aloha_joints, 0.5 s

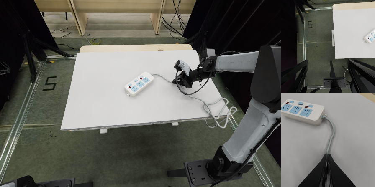R joints -9 116 72 -28 -40 -61, 424 -267 26, 32 60 -74, 86 -50 -4, 6. L joints 12 78 99 -83 5 12, 282 353 303, 48 0 -88, -3 -100 -2, 98. Camera 19 10 551, 54 -12 -83, -12 -99 7
[0.205, 1.357, 1.721, -1.445, 0.094, 0.213, 1.00, -0.155, 2.029, 1.250, -0.496, -0.694, -1.073, 0.06]

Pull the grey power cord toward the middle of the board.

[0.205, 1.357, 1.721, -1.445, 0.094, 0.213, 1.00, -0.148, 2.049, 1.263, -0.460, -0.696, -1.072, 0.00]
